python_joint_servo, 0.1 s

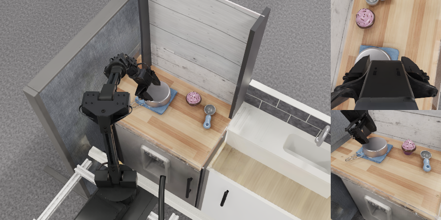R joints 32 9 22 -33 66 128, 294 87 97, 22 -46 -86, -97 -19 -15, 52. Camera -249 -329 1107, 43 29 -86, 55 -84 -1
arm.servo_j([0.553, 0.164, 0.388, -0.575, 1.155, 2.232])
arm.gripper.move(0.052)

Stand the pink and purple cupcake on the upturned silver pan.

arm.servo_j([0.310, 0.246, 0.212, -0.389, 1.208, 2.231])
arm.gripper.move(0.055)
